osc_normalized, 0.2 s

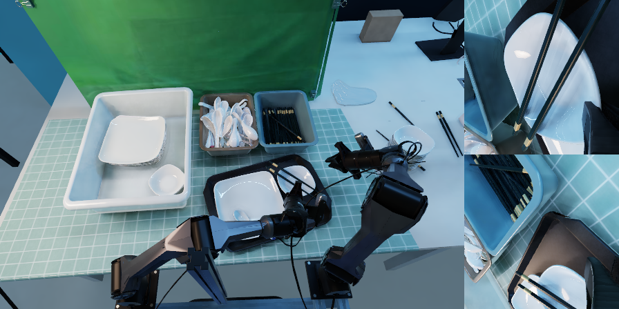R 350 -367 115, 45 47 -76, -56 -52 -65, 16. L 244 -219 76, 67 -19 -71, -68 22 -70, 2. Camera -133 -17 926, 55 0 -83, -4 -100 -3

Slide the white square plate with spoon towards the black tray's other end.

[0.000, 0.000, 0.000, 0.000, 0.000, 0.000, 0.71, 0.004, 0.001, 0.001, 0.009, -0.001, 0.004, 1.00]
